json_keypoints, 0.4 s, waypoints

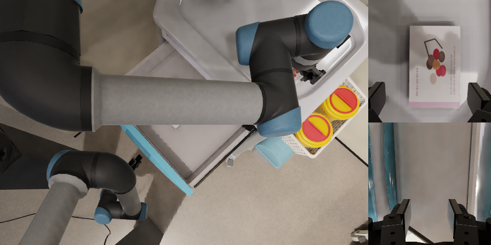R 274 22 -367, 77 1 64, -64 0 77, 36. L 792 -166 80, 26 0 -97, 1 -100 0, 76. Camera 350 -197 755, 16 17 -97, 73 -68 0
{"right": {"points": [182.2, 21.2, -443.3, 292.4, 22.2, -388.0, 256.6, 22.0, -345.0]}, "left": {"points": [761.1, -166.1, 195.8, 792.2, -213.8, 79.8, 791.5, -117.8, 79.9]}}

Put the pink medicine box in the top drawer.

{"right": {"points": [181.9, 21.0, -443.3, 292.1, 22.0, -388.2, 256.5, 21.8, -345.2]}, "left": {"points": [773.0, -174.7, 192.5, 804.0, -222.3, 76.3, 803.4, -126.1, 76.6]}}
